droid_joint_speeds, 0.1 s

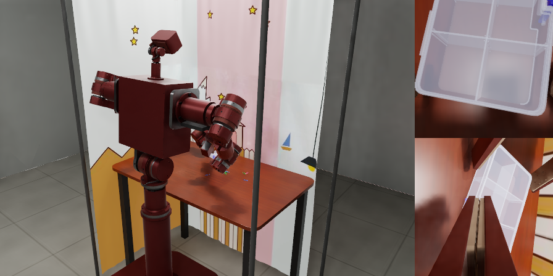R joints 144 -114 14 53 11 -59 160, 500 94 61, 56 34 -75, 78 8 62, 0. L joints 17 102 -65 -19 -49 76 85, 568 143 25, 0 -53 -84, -98 15 -10, 74. Camera -1024 -1142 861, 72 60 -34, 64 -77 0

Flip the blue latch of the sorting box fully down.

[0.00, 0.00, 0.00, 0.00, 0.00, 0.00, 0.00, 1.00, 0.07, -0.05, -0.01, -0.13, -0.02, 0.04, -0.04, 0.00]
